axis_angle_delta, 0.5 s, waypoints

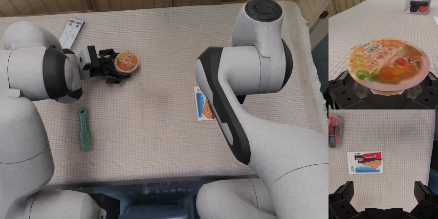R 322 -255 296, -3 -2 -100, -100 0 3, 85. L 559 82 22, 22 -90 -37, -97 -24 1, 85. Camera -24 -49 1087, 34 -1 -94, -5 -100 -1

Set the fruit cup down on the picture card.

left position: -0.1 -0.1 0.0; rotation: 0.22 -0.96 -0.16 0.5; gripper: 4.0
